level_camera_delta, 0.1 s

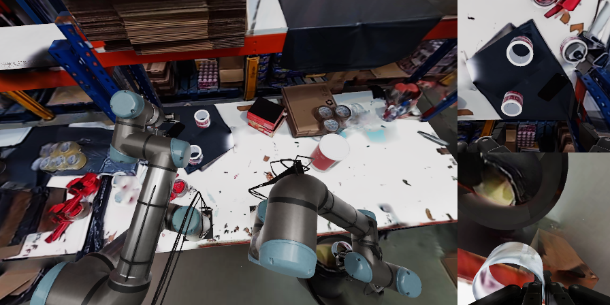R 472 998 -5, -17 96 23, -87 -3 -49, 5. L -287 643 494, -4 87 49, -100 -1 -6, 87. Camera 1815, -2 88 47, 100 2 0

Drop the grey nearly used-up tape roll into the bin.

R548593440503517501495 L500500500500500500501
